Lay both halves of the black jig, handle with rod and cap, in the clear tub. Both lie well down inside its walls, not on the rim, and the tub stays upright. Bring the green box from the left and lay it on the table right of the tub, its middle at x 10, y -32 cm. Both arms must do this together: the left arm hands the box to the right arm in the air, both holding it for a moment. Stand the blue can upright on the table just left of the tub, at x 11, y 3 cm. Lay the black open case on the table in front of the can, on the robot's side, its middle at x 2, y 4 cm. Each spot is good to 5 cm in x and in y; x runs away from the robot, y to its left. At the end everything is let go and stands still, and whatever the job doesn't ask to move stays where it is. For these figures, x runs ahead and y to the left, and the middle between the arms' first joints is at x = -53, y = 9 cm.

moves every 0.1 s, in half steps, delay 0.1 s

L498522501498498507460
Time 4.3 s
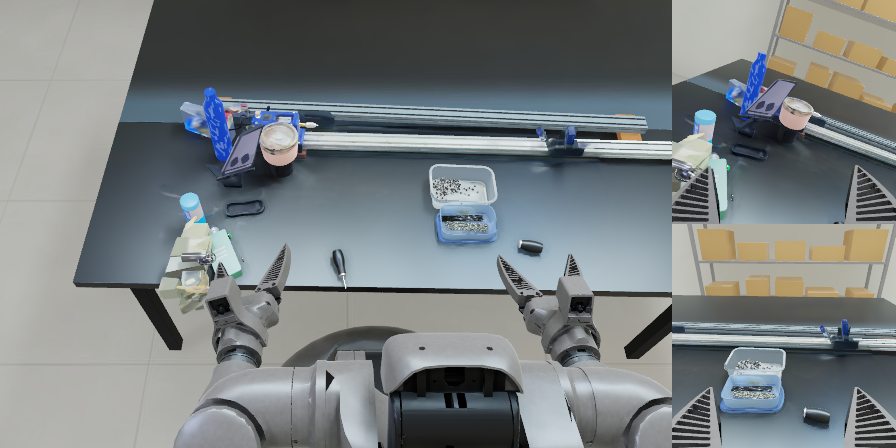C557 R594741387498537593600499502118e576700224 L465741386499536593594469513119e483700222

L496544501494494514460
L496582501489490526468e444522507
L495610504486488537491e435544520
L494620508492488540500
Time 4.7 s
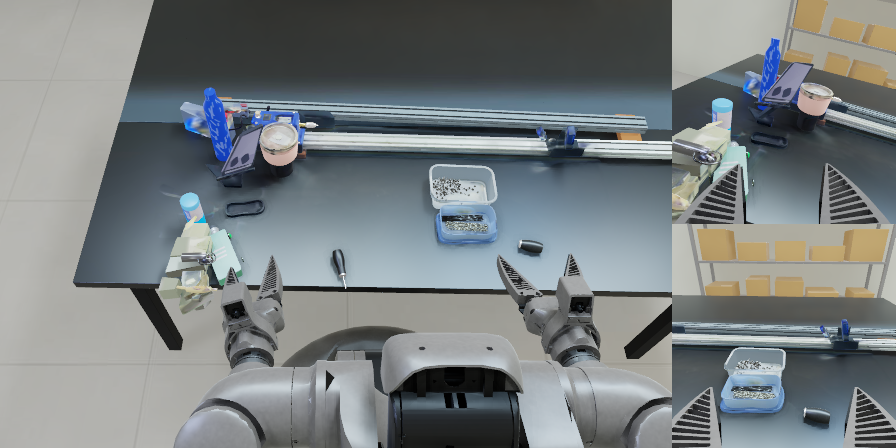C557 R594741387498537593600499502118e576700224 L464754386487541590596484521068e479703224

L485616515502486537500
L477594515514486527500e480560547
L473568516524486520500e471560552
L469546515531490514500
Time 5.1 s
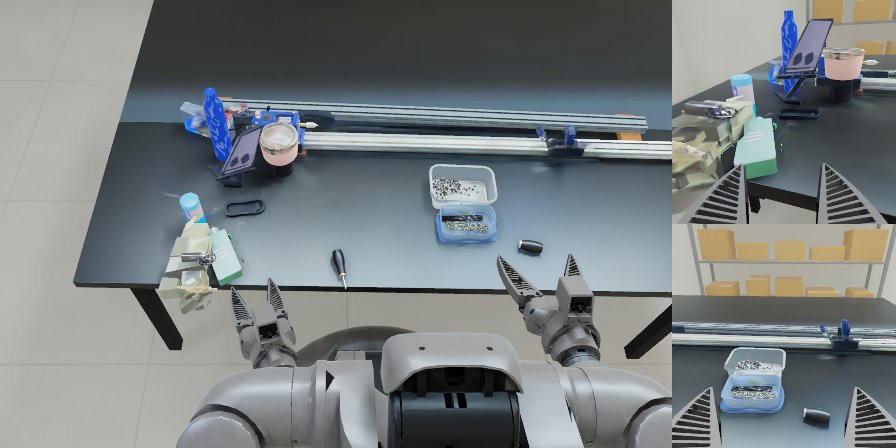C557 R594741387498537593600499502118e576700224 L459776387468533589595505532065e474715232

L469532517534492509500
L469520515533492505500
L471512514532494503500
L477506513526496503500
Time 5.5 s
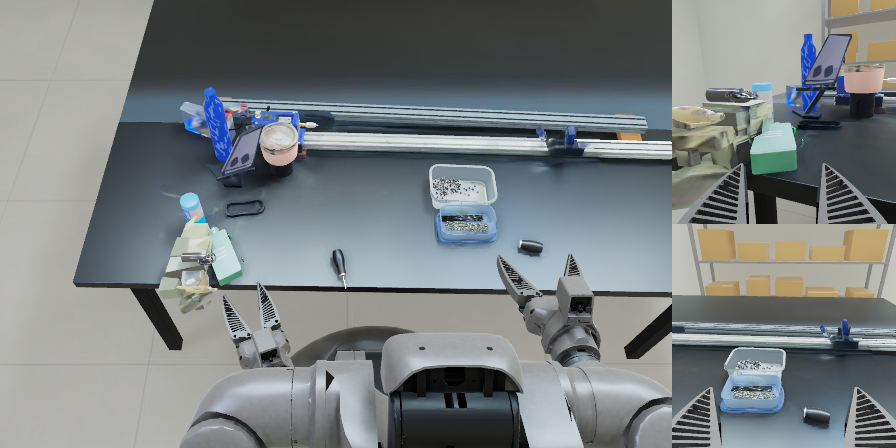C557 R594741387498537593600499502118e576700224 L453783389461511591592504539065e470725244

L482502511519496501500
L492498508510498499500
L498496507e489506511
L497496503
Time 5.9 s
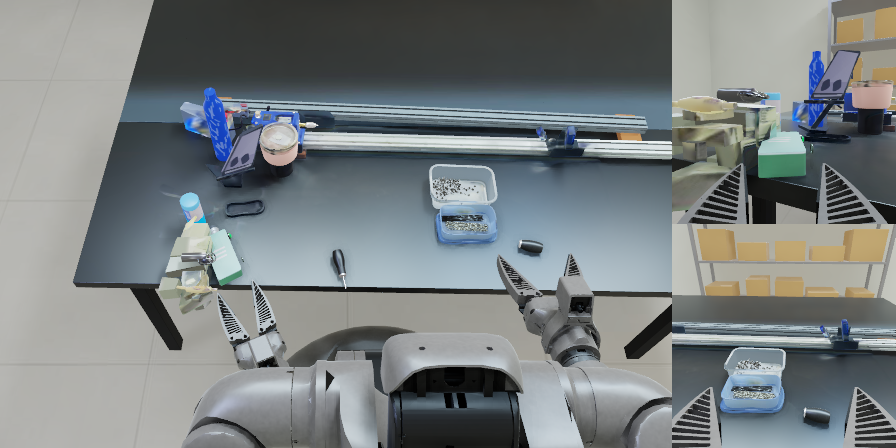C557 R594741387498537593600499502118e576700224 L450784390459501591591500541065e469731252

L496498501
hold
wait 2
L492500517
L488502530
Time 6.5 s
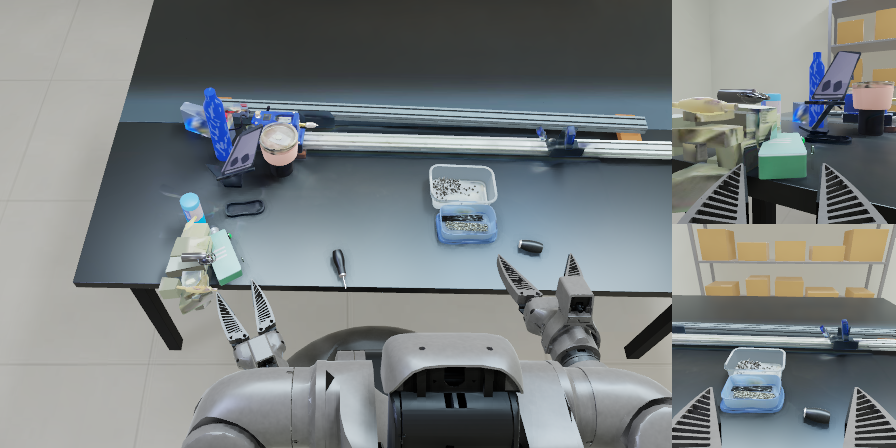C557 R594741387498537593600499502118e576700224 L449783391459500591591499541065e467731253

L485506542
L482506547
L486504537
L492504525
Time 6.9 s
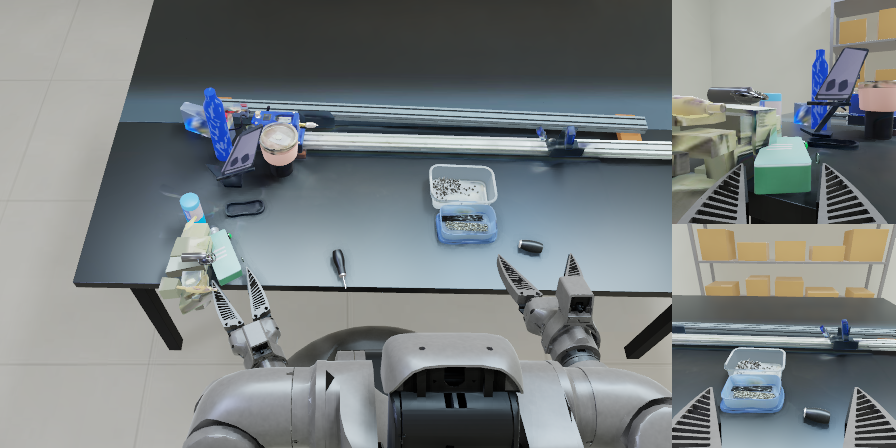C557 R594741387498537593600499502118e576700224 L446784399459500591591499541065e466734258

L496506514
L496506509
L497504505499500502460
L499504502499500502460
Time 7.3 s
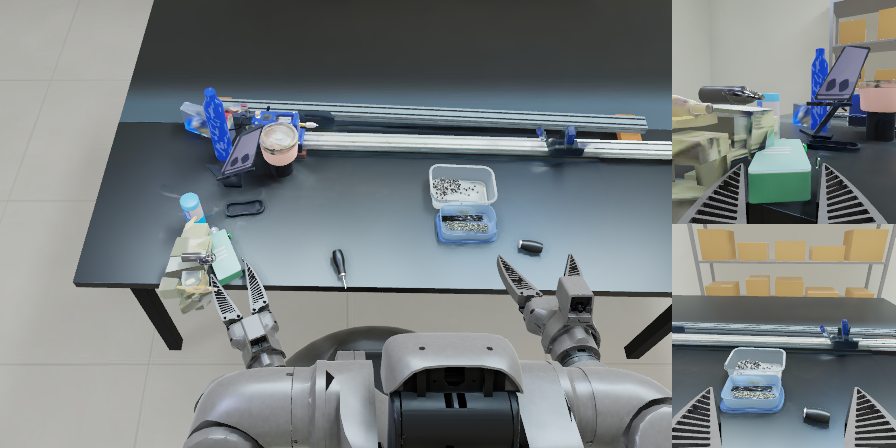C557 R594741387498537593600499502118e576700224 L445784401459500591591499541060e465735260

L500504500498500501460
L500504500498500501460
L502504499498500501460
L518504499498506501490
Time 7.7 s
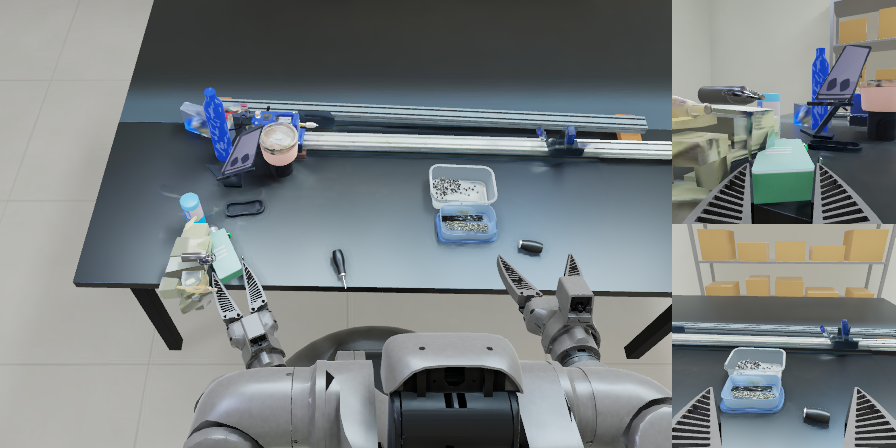C557 R594741387498537593600499502118e576700224 L445784402459500591591500541055e465735260

L535502500498510501490
L556496507500518500490
L568492512500526500490
L573464515500532500490
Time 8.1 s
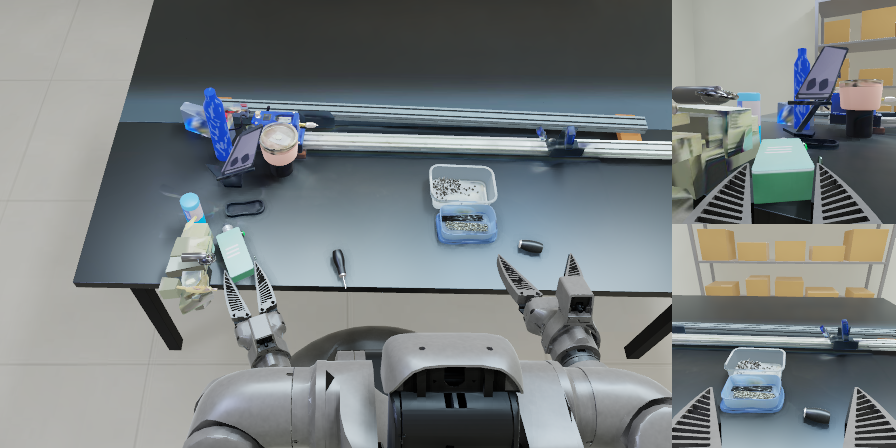C557 R594741387498537593600499502118e576700224 L453784403467500595595500533055e464734259

L575442516501536502490
L564444513501532502490
L548460507498524501490
L526478503500512500490
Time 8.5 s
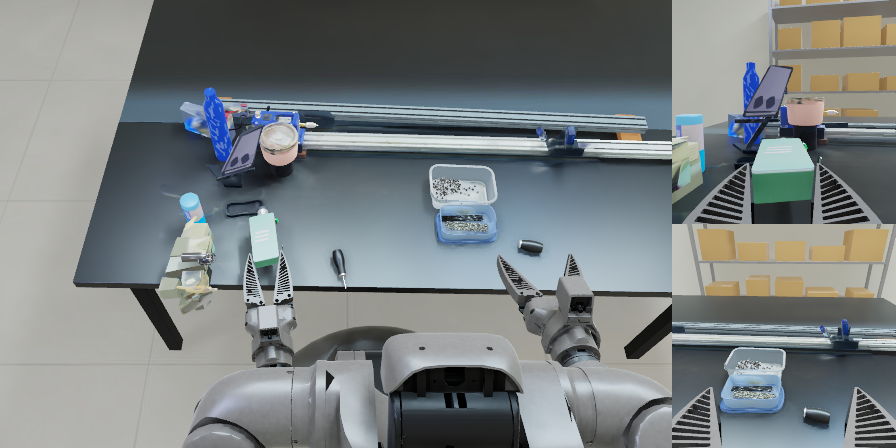C557 R594741387498537593600499502118e576700224 L467774406489500599599500511055e457730254

L510492499
L504498499
L502494501
L502494501
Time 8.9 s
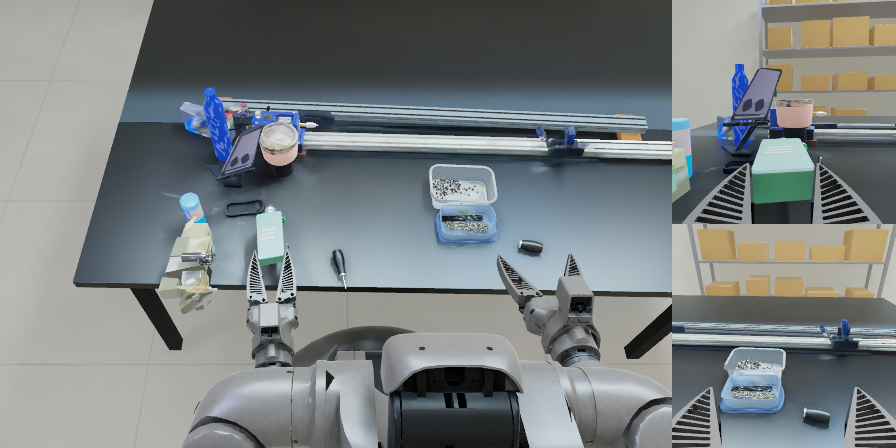C557 R594741387498537593600499502118e576700224 L469773406492501600600501508055e455729253

L502494501
L502496501
hold
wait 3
R490500509501490496468 L511494503499508502490
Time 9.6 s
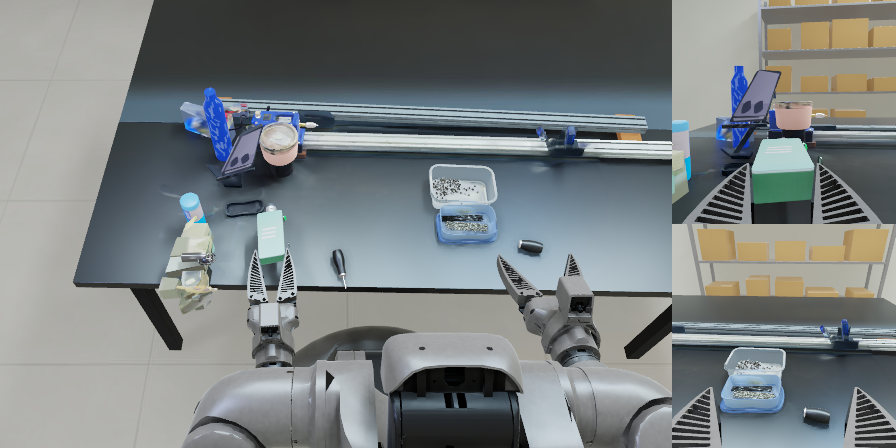C557 R594741387498537593600499502118e577701224 L469773406492500600600500508055e454729253

R480500516502480491468 L523490506500516506490
R457500533503464482486 L541490511500528515490
R442500545504452476500 L556486515502538520490
R436498551505444472500 L565476523503544524490
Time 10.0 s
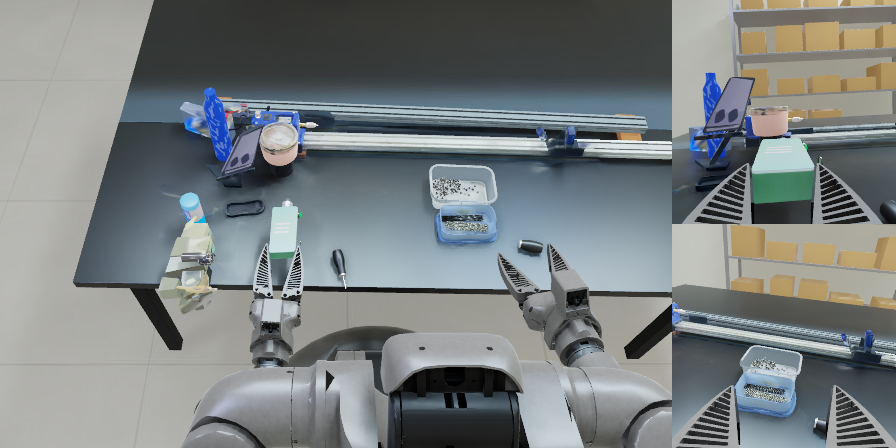C557 R589742391485537592597490520084e587708229 L477770408508499600599507492055e448727255

R432496554506440471500 L570472526503548526490
R433496556506440471500 L572470526503550526490
R435494558506442471500 L572472526505550526490
R438492559508442469500 L570472528505550526490
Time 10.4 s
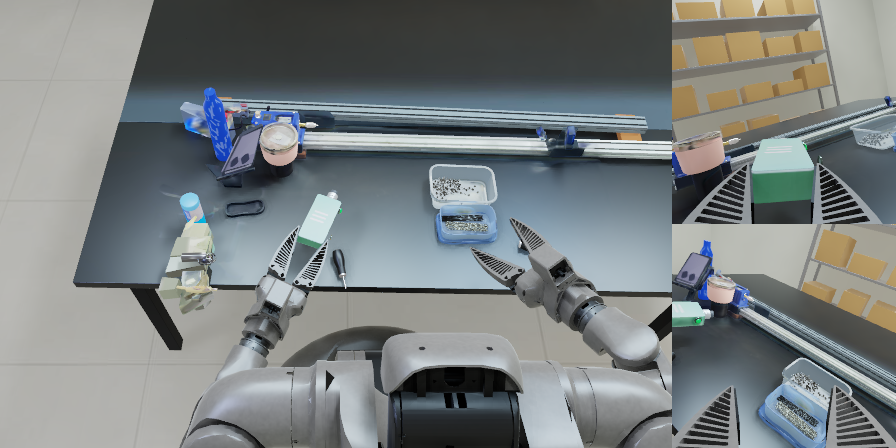C557 R575743400456540580577471557084e613721248 L493764412543501590588524458055e434724265

R440492559508440469500 L567472531503548526490
R437490557508440471500 L567470531503548526490
R442488560510440468500 L571468530505548526490
R448486558510444470500 L566468533508548527490
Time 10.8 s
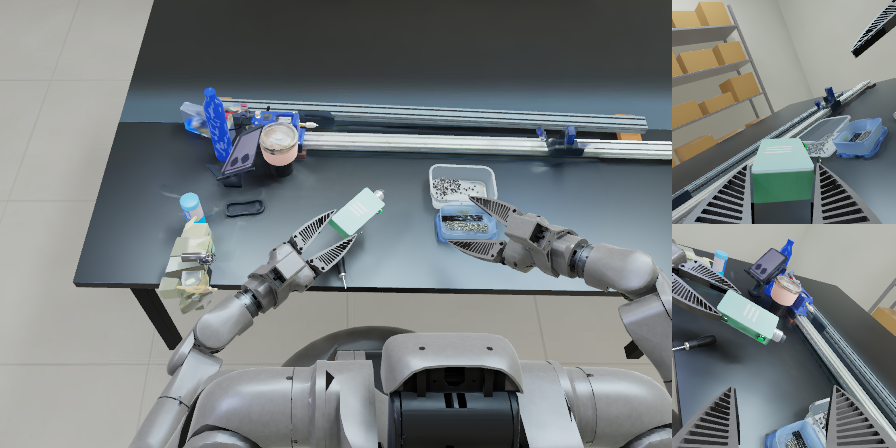C557 R561745409435550557539458582084e634723279 L510759415572509569561538431055e423720283

R459480561511450472500 L563464538508548527490
R467476559510458476500 L556462543507544523490
R476466561511462478500 L550460544506540521490e512486623
R483468549510472485500 L536466538504526515490
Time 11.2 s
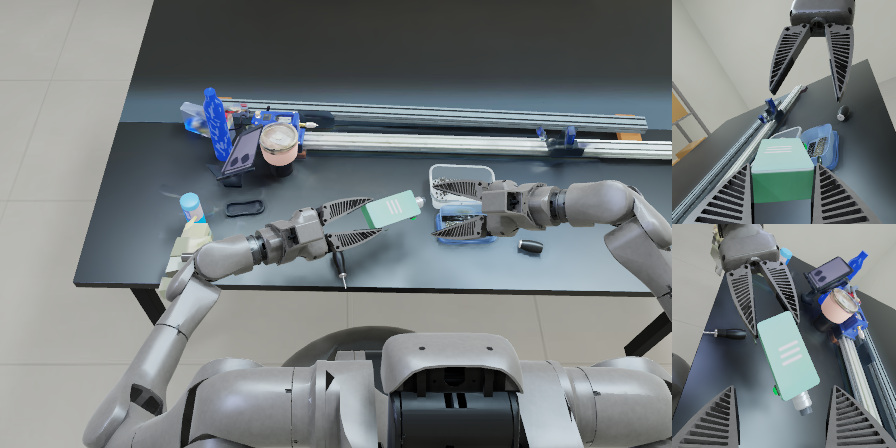C557 R550748416428561533500453588084e642716309 L524755418589522540526548416055e420716306

R488464545512482490500e498470573 L524470533505516509490
R489482522505490496500e504476536 L511492516502508506490
R503482518 L499494513
R502492506 L497502505
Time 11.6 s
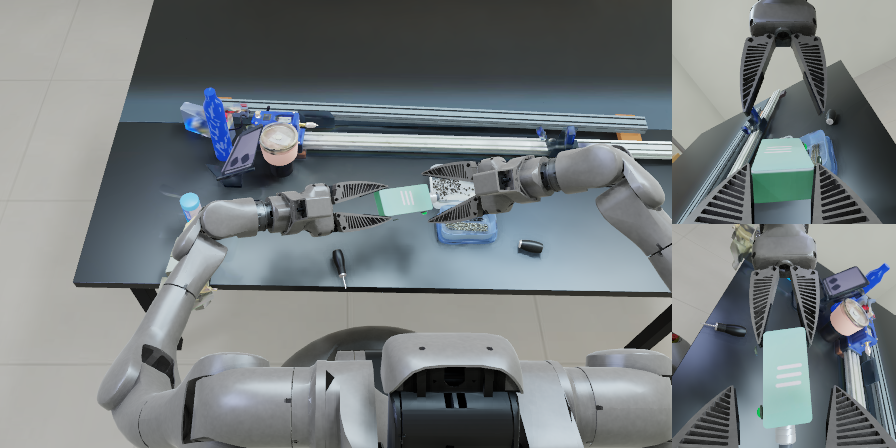C557 R548744421428564527487450585084e641712322 L529751422592526530513551415055e422715318

L497504505
L497504505
L499502502
hold
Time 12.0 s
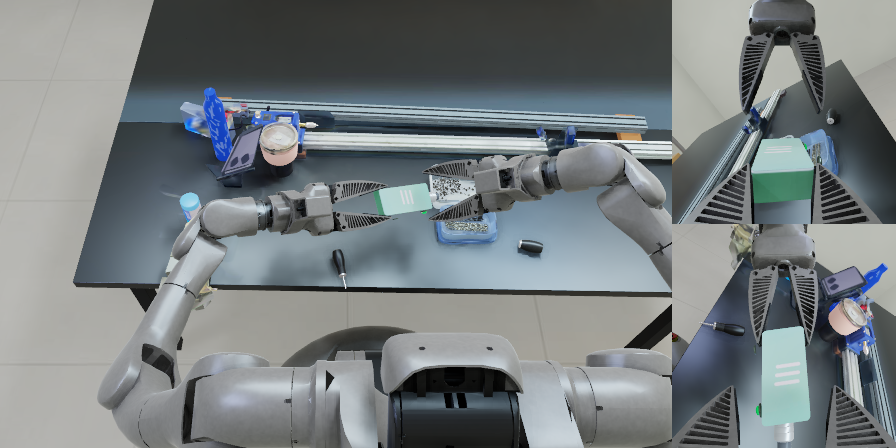C557 R548744422428564527487449585084e641712323 L528751422592527530513551415055e422715318

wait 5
R485514506
R470528511501498498500
R458536520
R451536526504498499500e475512528
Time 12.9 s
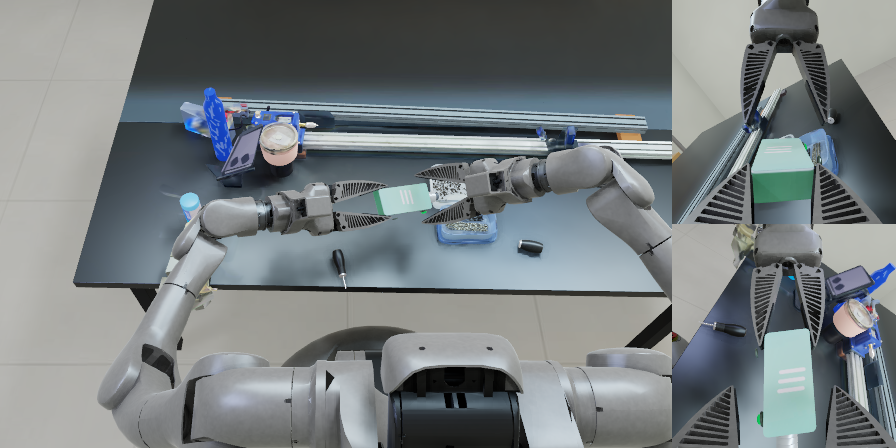C557 R544748422428565526485449585084e639713324 L528751422592527530513551415055e422715318

R462526521e484504523
R480510518
R489508511
R491508507
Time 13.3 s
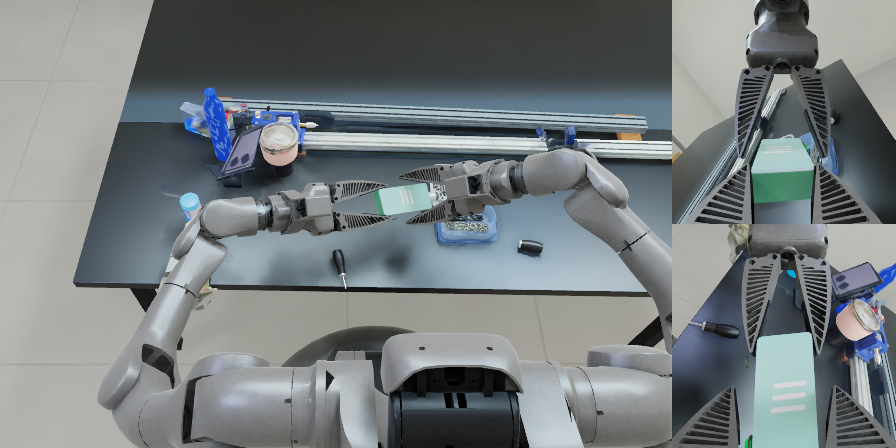C557 R537753425428565526484448584084e635715328 L528751422592527530513551415055e422715318

R497504505499500498460
R499502504499500498460e502494506
R503502503499500498460
R504502501500500500460
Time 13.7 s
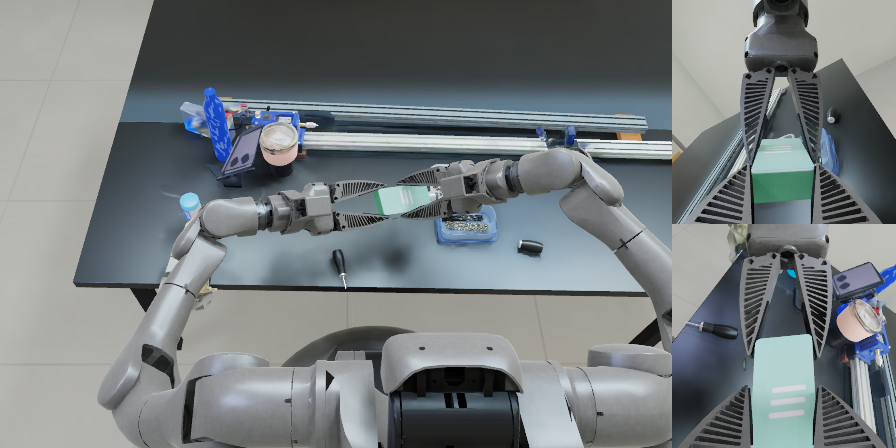C557 R536753426429565526483448584058e635715329 L528751422591527530513551415055e422715318

R504502501500500500460
R502504501500502500460
R502504501
R502502501
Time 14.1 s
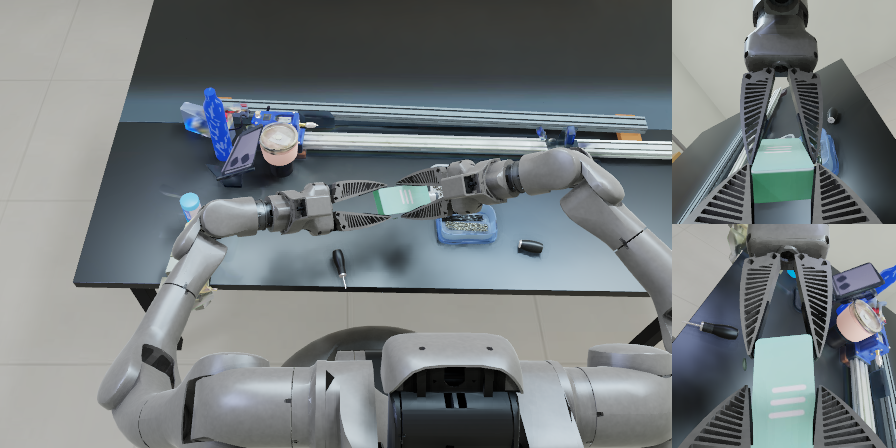C557 R536753426428565526483448584058e635715329 L528751422591527530513551415055e422715318

hold
hold
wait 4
L500500500502500499524
L500500500500500500524
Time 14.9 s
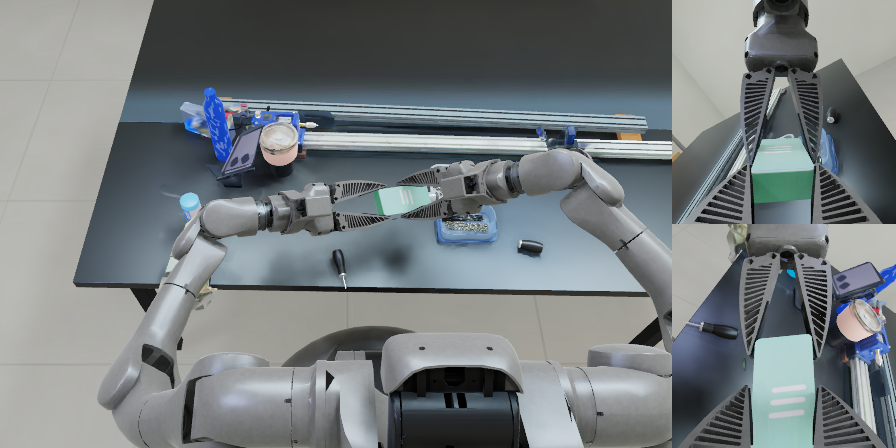C557 R536754426428565526484448584058e635715329 L528751422591527530513551415055e422715318

L500502500500500500522
R497500497
R497500497
R497498497
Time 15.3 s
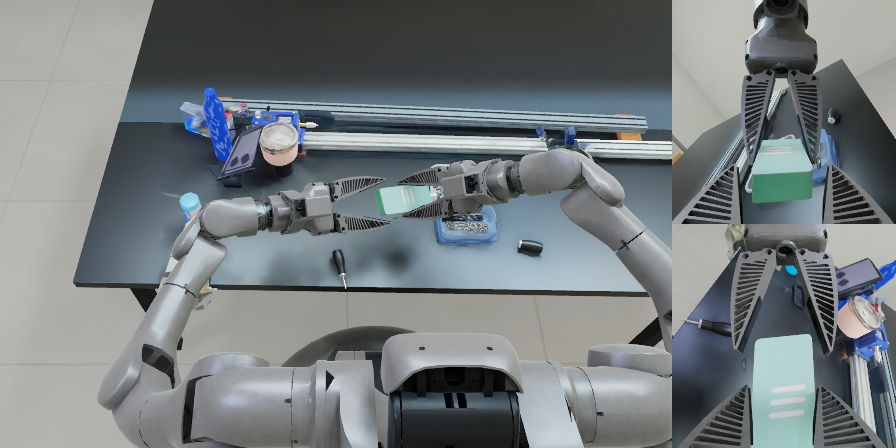C557 R536754426429565527484448584058e635715329 L528751422592526530513551415077e422715318

R497498497
L486498496
L474494491
R518502503496508499490 L444488487496496501500
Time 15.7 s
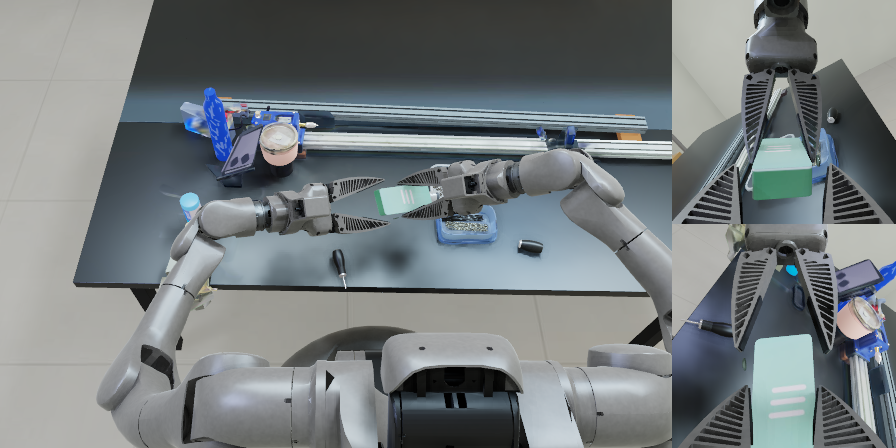C557 R536754426429565527484448584058e635714328 L527750422591527530513551415077e421714317

R536506511492518500490 L423488484492492502500
R574516521484536502490 L404506490481480507491
R601524526478548502490 L393518497474468510491
R619534525475554501490 L392526499468464511500
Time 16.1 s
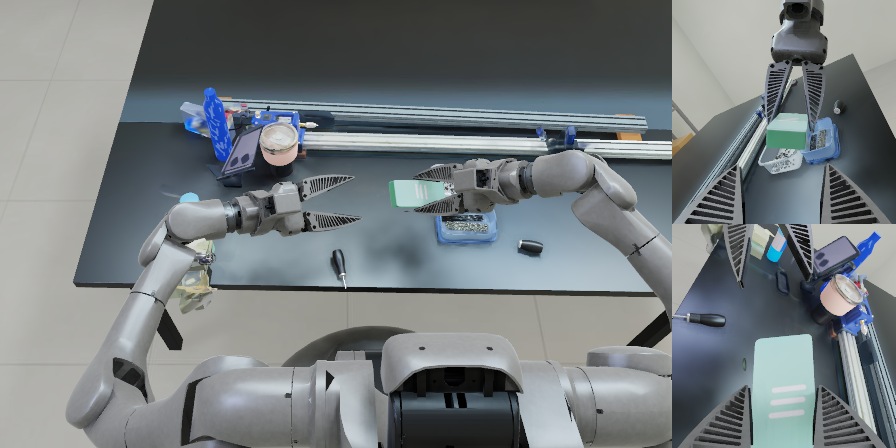C557 R546754430433566535501454589058e638713325 L510747422587530539522545414070e414707309

R621534524473556501490 L396534498464464512500
R623538524473558501490 L394532501464464512500
R624532525473558501490 L394532499464462512500e482460459
R624532525471558502490 L392530501466462512500e487470468
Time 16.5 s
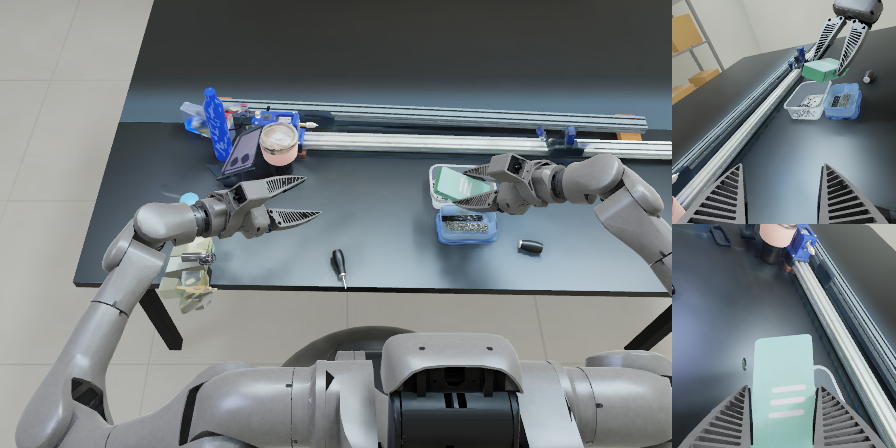C557 R571759437449572547538470588058e642711320 L487750424572547552544528414067e407696298

R623528530474558503490 L397528502466462512500
R620518535476558505490 L395522505466462512500
R618516535476560503490 L394518507468462511500
R609512534478556502490 L391512512470462511500
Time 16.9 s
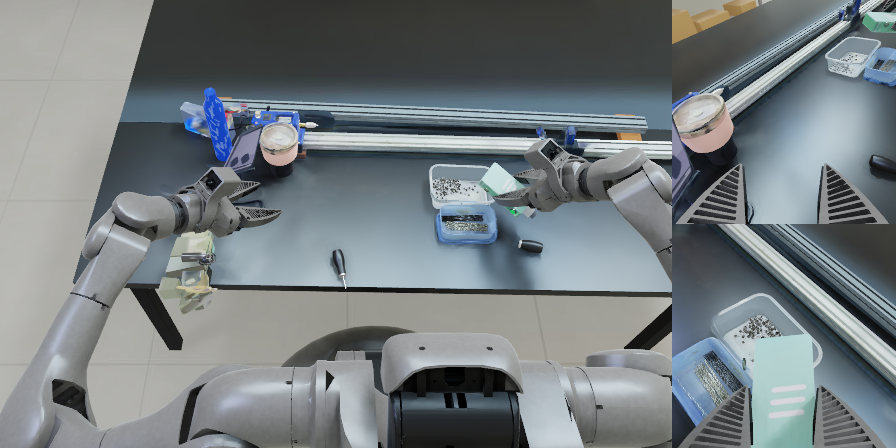C557 R597765443468581550572486568058e640712324 L465755426552565556565512425067e404689296

R600510532480552503490 L388506515470462513500
R578508528485540504490 L386504517470462513500
R558506523488530503490 L387498519472462512500
R582512527487536499490 L396488523476466511500e503472563
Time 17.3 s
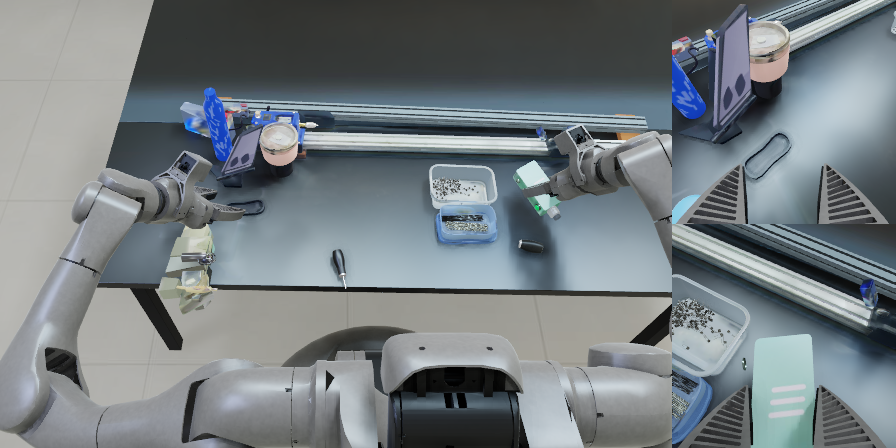C557 R615770448481587546590497543058e635710335 L443760426532581549582501443067e403682304

R609522534485546498490 L405480525482468509500
R586532532489534499490 L422476526488474508500
R544544525496520501490 L436484522488478508500
R510542512499508502490 L455482519493484504500
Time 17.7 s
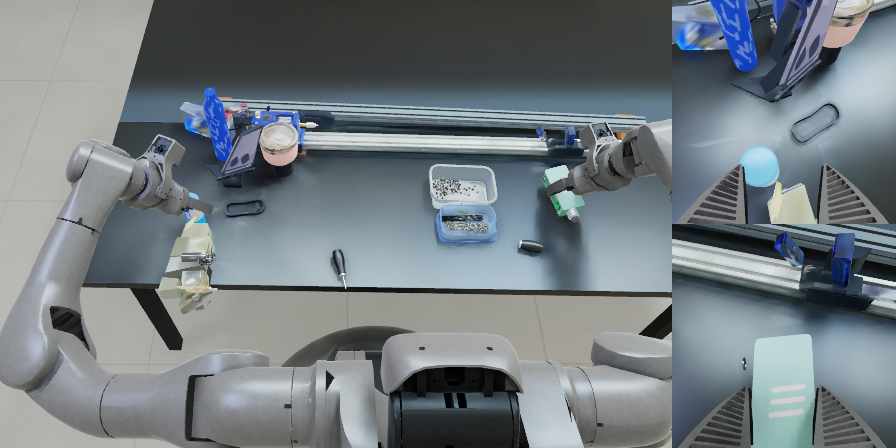C557 R631778452493591541598499519058e635703342 L427762428518590540592499461067e404678315

R501532502e504496499 L466470520501490504500
R498522499e512488497 L483486507
R511498509 L492494502
R506496507502500499520 L496496499
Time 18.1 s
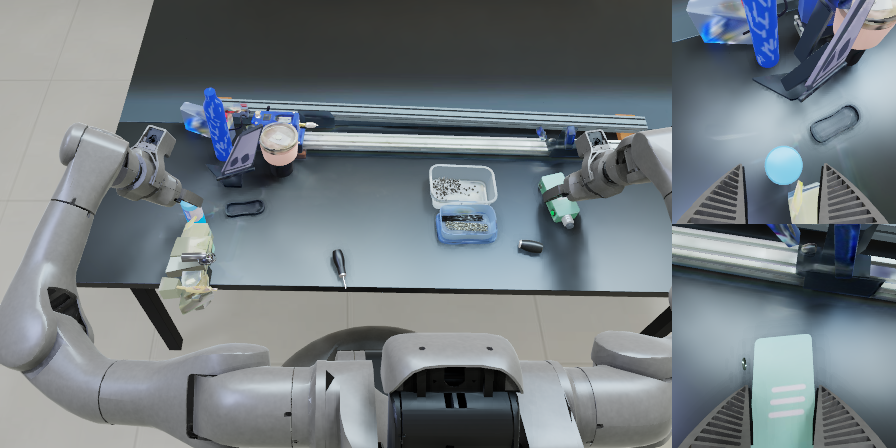C557 R632784452493591540598500517058e635703343 L422760430514591540594500466067e405673319

R501496504500500500520 L496498499e499488502
R500498500500500500519 L496498499e499488502
R498500499500500500505 L493492506
L499496502
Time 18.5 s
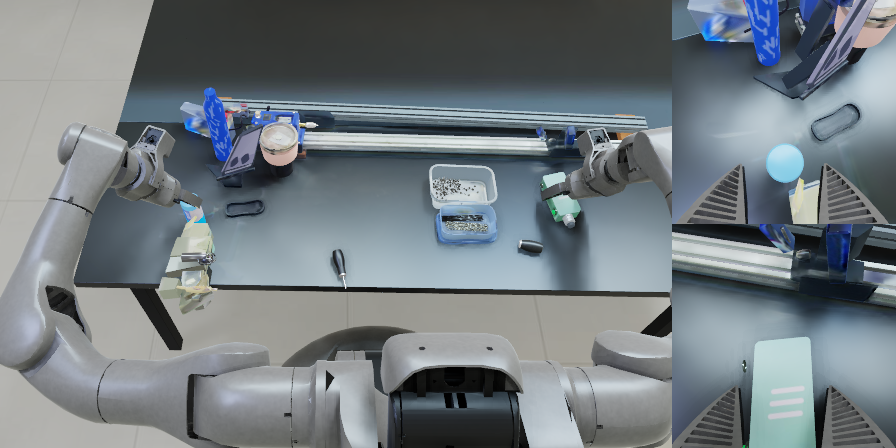C557 R632784453493591541599500517076e635702343 L422759430514591540594500466067e405672319

R499502496
hold
hold
hold
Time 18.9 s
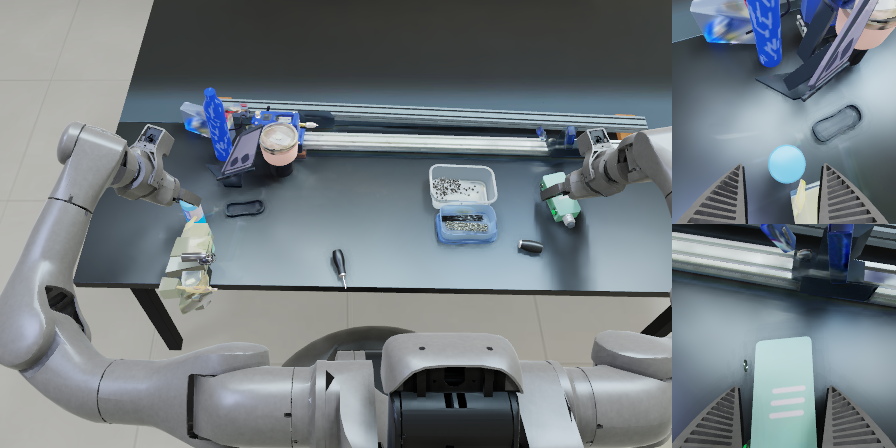C557 R632784453493591540599500517076e635703343 L422759430514591540594500466067e404672319

hold
hold
R502482491
R503462482
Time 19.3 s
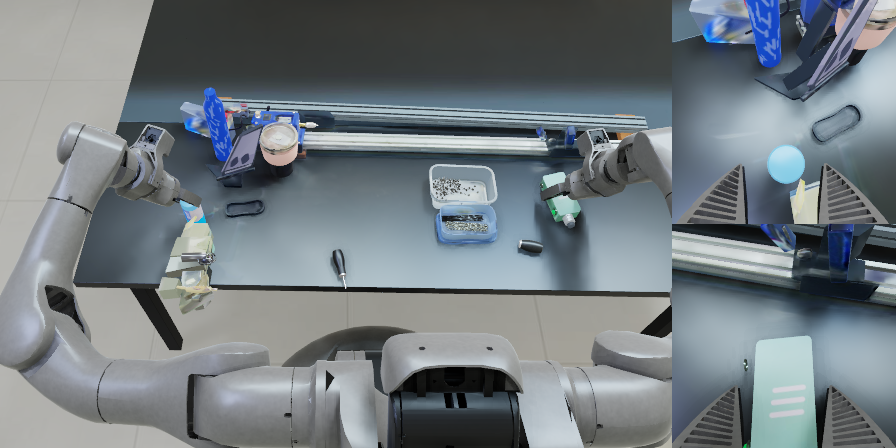C557 R632783453493591540598500517076e636702342 L422759430514591540594500466067e404672319

R500458463499482498500
R489462445497462497500
R491468444498452494473e566436452
R487468454503448495473e554440456
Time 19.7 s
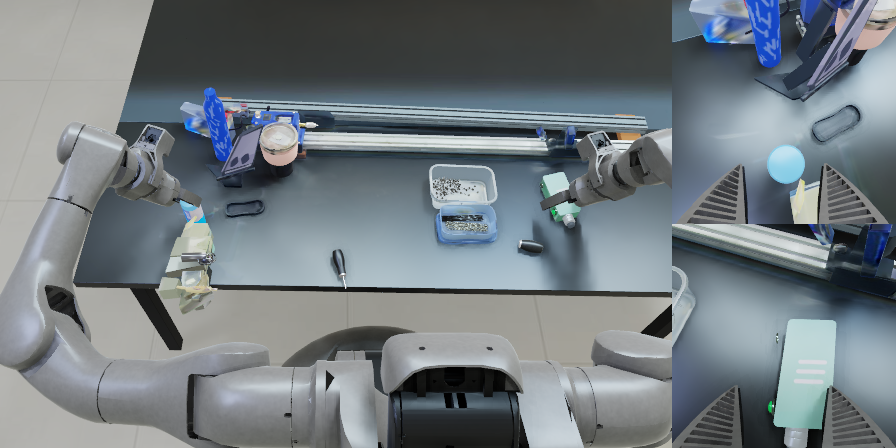C557 R628778442486592535594501535069e643697336 L422759430514591540594500466067e404672319

R484468459503444497489
R476480451501440498500
R469484449499438498500
R468488447499436496500
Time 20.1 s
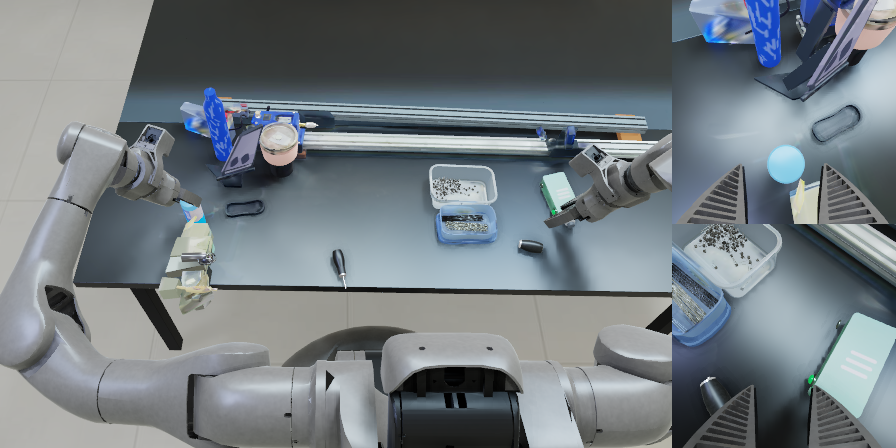C557 R622776430474593526571500571048e651689328 L422759430514591540594500466067e404672319

R469490449499438498500
R469494449499442498500
R479496462499456498500
R484496473499468498500
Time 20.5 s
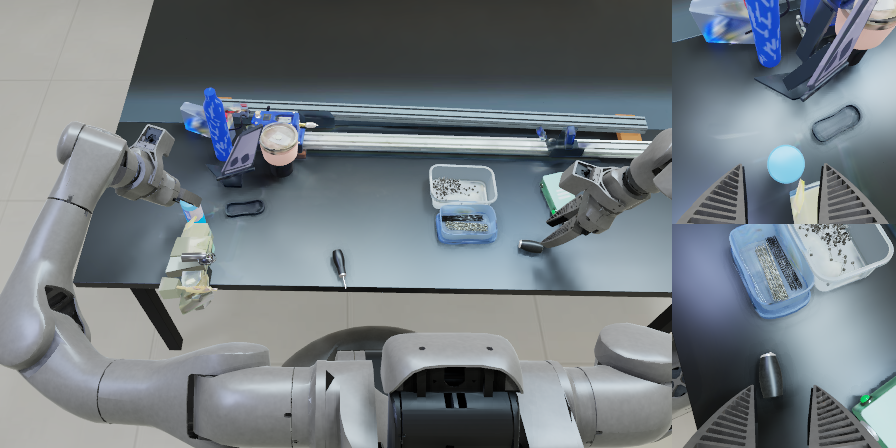C557 R616775419468594512536500593048e653687326 L422759430514591540594500466067e404672319

R495496489500484500500
hold
hold
hold
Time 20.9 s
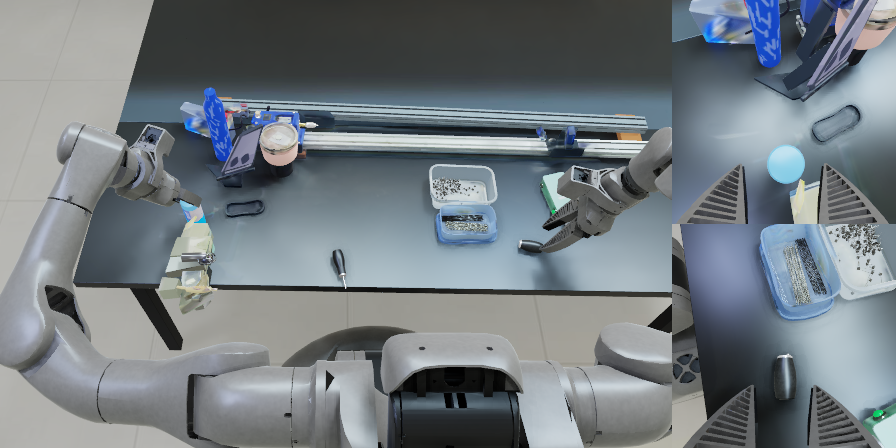C557 R614775416467594509526500596048e653687326 L422759430514591540594500466067e404672319

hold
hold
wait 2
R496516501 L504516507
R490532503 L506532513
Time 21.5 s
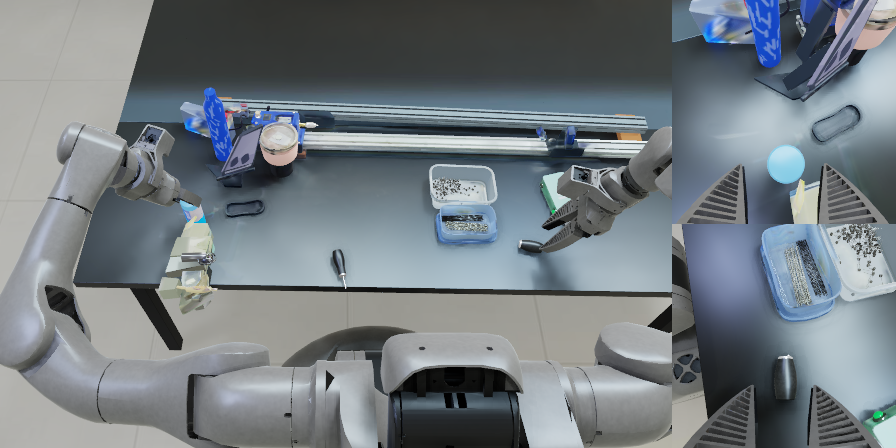C557 R614775416466594509526501597048e653687326 L422760430514591540594500466067e405673319

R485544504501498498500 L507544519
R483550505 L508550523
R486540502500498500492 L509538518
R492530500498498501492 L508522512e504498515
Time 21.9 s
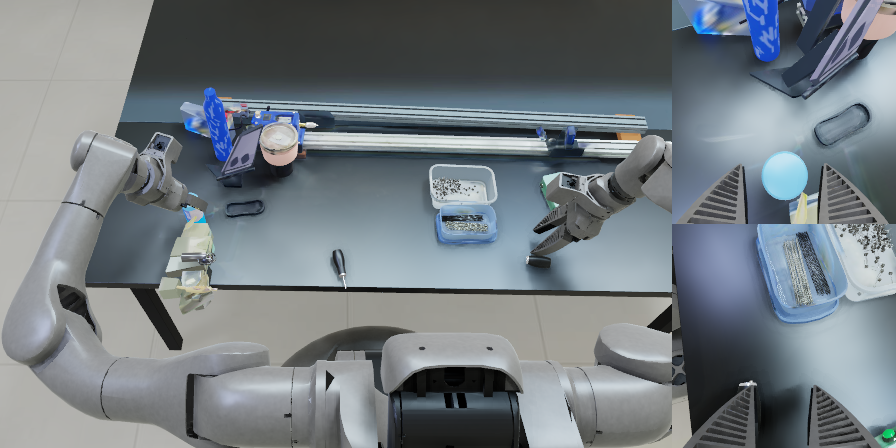C557 R611781418467594509525499597047e651689327 L423769433514591539594500466067e406676322

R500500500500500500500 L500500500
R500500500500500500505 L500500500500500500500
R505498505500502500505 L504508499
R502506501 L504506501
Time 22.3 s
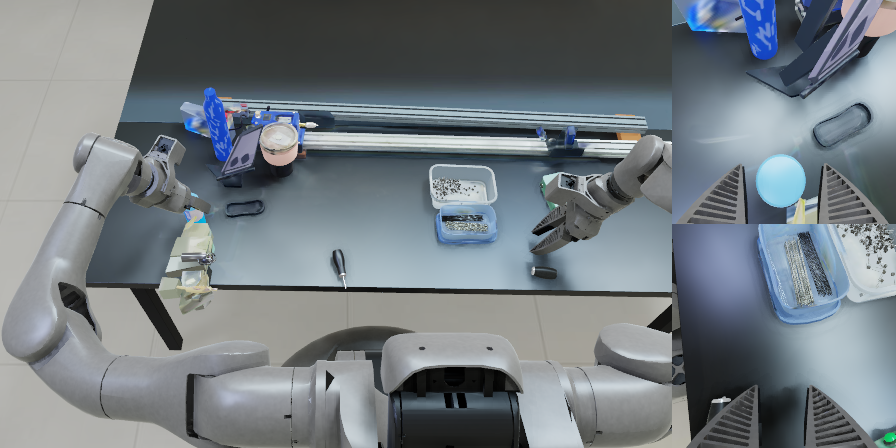C557 R611782418467594509524500597042e651690328 L424771433514591539594500466067e406676323

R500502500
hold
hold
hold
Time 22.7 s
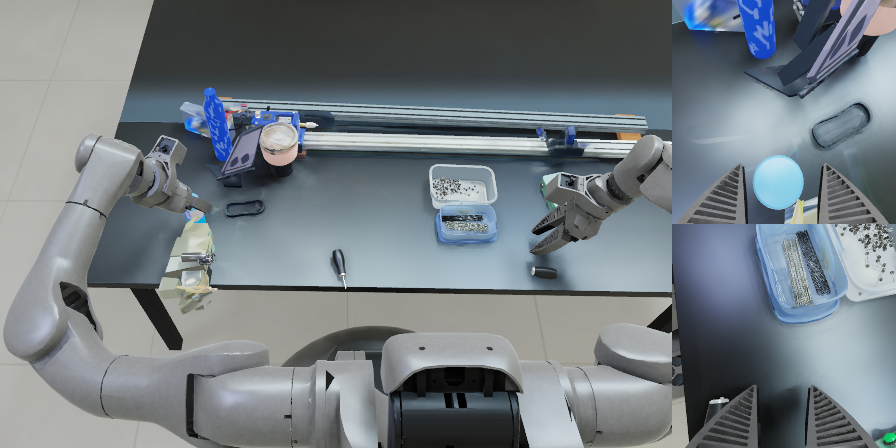C557 R611782418467594509525500597044e651690328 L425771434514591539594500466067e406676323

hold
R504492499 L497500503
R508482498 L496500507
R515464494501500498500 L496498509502500499489
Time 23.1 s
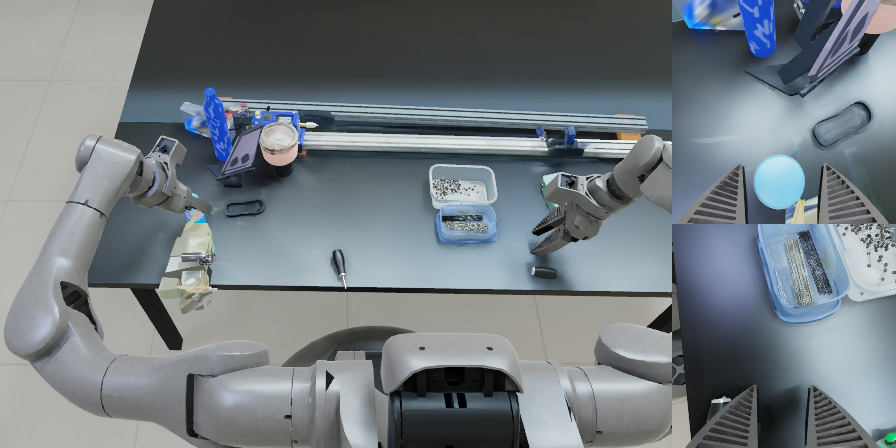C557 R611782418467594508524500597044e651690328 L424772434514591539594500466067e406676323

R520448490 L498496509502500499489
R522458467499496490500 L499500504500500500460
R520474445497494482500 L499500502500500500460
R514490440497492482506 L500498500500500500460e498486499
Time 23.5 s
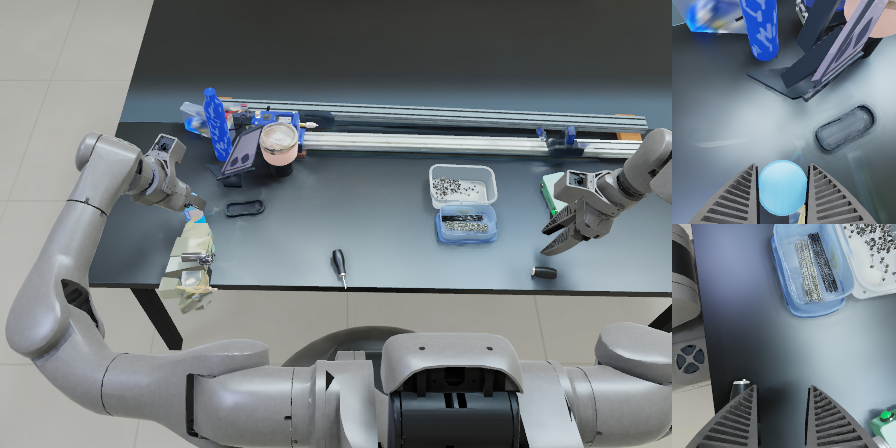C557 R614775412472596507522500598044e653686324 L424771435515591539594500466044e406676324

R512500440495494483506 L500498500500500500460e498484499
R510506454496496487500 L498498501500500500460
R505506465498496492500
R505506480 L499490502
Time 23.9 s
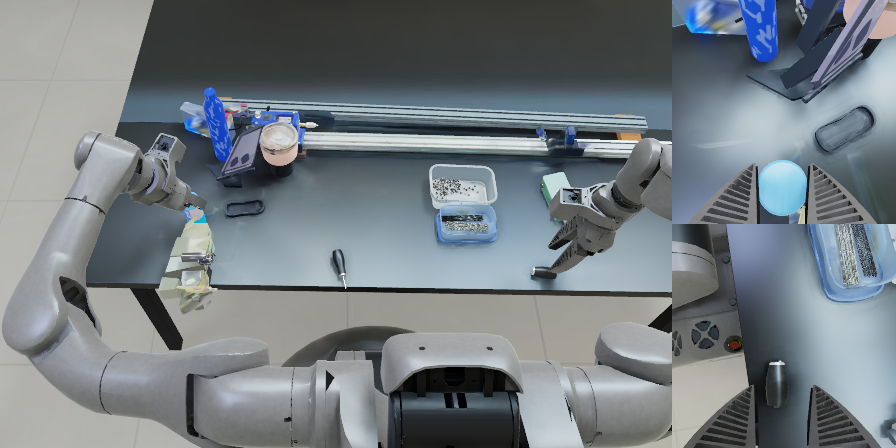C557 R616774402481598504517500599048e656682320 L424771435515591539594500466044e406674324

R504504493 L501480504
R504502499 L498468507
R504502499 L498468507
R504502499 L498472509
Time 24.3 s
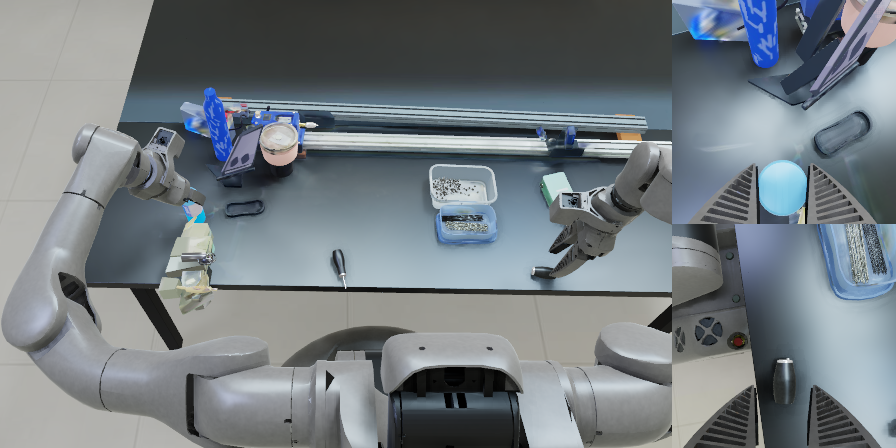C557 R616774401482598503516500599048e656682319 L424767436515591539594499466044e406673325

R504502499 L498478507
L499482504e499478502
L501490502e498478501
L494480510
